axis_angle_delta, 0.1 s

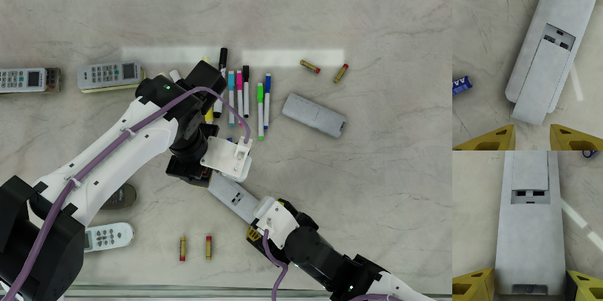R 186 -58 14, 48 57 -66, 77 -64 1, 44. L 272 42 51, -28 -25 -93, -93 29 21, 21. Camera 151 -1 847, 20 1 -98, 0 -100 -1

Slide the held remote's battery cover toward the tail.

right position: 0.0 0.0 0.0; rotation: 0.44 0.64 -0.63 0.1; gripper: 3.4
left position: 0.4 0.3 0.2; rotation: -0.31 -0.35 -0.88 24.2; gripper: 2.1
